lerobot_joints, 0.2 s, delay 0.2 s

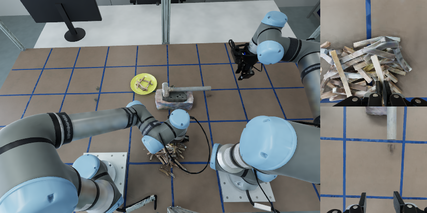R joints 73 -101 107 -97 -87 -110, 438 -351 286, 1 3 -100, 100 6 1, 42. L joints -142 -89 -131 -50 91 -50, 144 -17 102, 0 0 -100, -7 -100 0, 7. Camera -130 40 975, 49 2 -87, -1 -100 -3
{"right_j1.pos": 73.1, "right_j2.pos": -101.3, "right_j3.pos": 107.2, "right_j4.pos": -96.9, "right_j5.pos": -87.5, "right_j6.pos": -110.0, "right_grip.pos": 48, "left_j1.pos": -141.9, "left_j2.pos": -88.8, "left_j3.pos": -130.7, "left_j4.pos": -50.4, "left_j5.pos": 91.0, "left_j6.pos": -49.8, "left_grip.pos": 8}

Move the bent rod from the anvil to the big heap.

{"right_j1.pos": 73.1, "right_j2.pos": -101.3, "right_j3.pos": 107.2, "right_j4.pos": -96.9, "right_j5.pos": -87.5, "right_j6.pos": -110.0, "right_grip.pos": 48, "left_j1.pos": -143.3, "left_j2.pos": -90.9, "left_j3.pos": -133.5, "left_j4.pos": -45.6, "left_j5.pos": 91.1, "left_j6.pos": -48.2, "left_grip.pos": 0}
